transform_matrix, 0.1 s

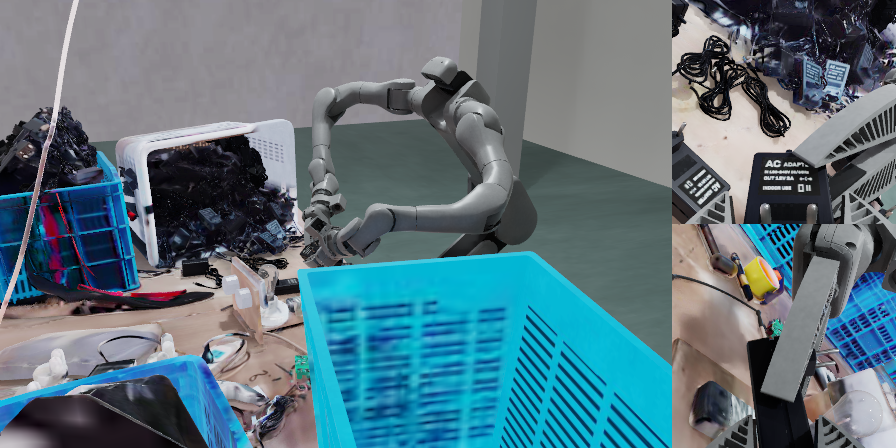R 456 52 143, 42 86 -29, 60 -2 80, 35. L 463 92 139, 6 -88 -47, -76 -35 55, 63. Camera 976 1688 843, -32 -88 -34, -94 34 0
right matrix: -0.686 0.596 0.417 0.456 0.506 -0.021 0.862 0.052 0.523 0.803 -0.286 0.143; gripper: 0.035
left matrix: 0.645 -0.762 0.062 0.463 -0.326 -0.348 -0.879 0.092 0.691 0.547 -0.472 0.139; gripper: 0.063

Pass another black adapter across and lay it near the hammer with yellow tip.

right matrix: -0.686 0.596 0.417 0.456 0.506 -0.022 0.862 0.053 0.523 0.803 -0.286 0.143; gripper: 0.050
left matrix: 0.646 -0.761 0.061 0.463 -0.325 -0.347 -0.880 0.092 0.691 0.548 -0.471 0.139; gripper: 0.022
